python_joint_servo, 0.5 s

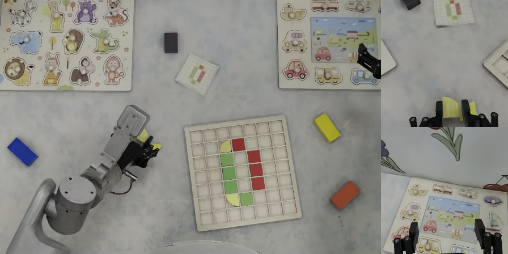R joints -5 12 25 -118 -14 53 54, 463 -322 202, 80 23 -55, 27 -96 -1, 71. L joints 31 22 13 -128 -3 49 -12, 303 125 55, 58 -33 -75, -50 -87 0, 23. Camera 146 19 1019, 19 1 -98, 4 -100 0
right.servo_j([-0.080, 0.215, 0.443, -2.058, -0.243, 0.931, 0.937])
right.gripper.move(0.071)
left.servo_j([0.549, 0.389, 0.221, -2.237, -0.053, 0.853, -0.210])
left.gripper.move(0.023)

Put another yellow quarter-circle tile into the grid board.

left.servo_j([0.344, 0.472, 0.634, -2.208, 0.098, 0.872, -0.339])
left.gripper.move(0.019)
